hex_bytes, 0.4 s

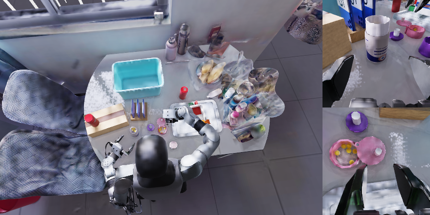R 31 998 333, -58 81 7, -2 -10 100, 36. L -201 1011 199, 56 22 80, 82 -1 -58, 78. Camera 1068, -1 93 37, 100 1 0

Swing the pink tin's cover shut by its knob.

82780F81F9207BF72F9568008008008008008000AB
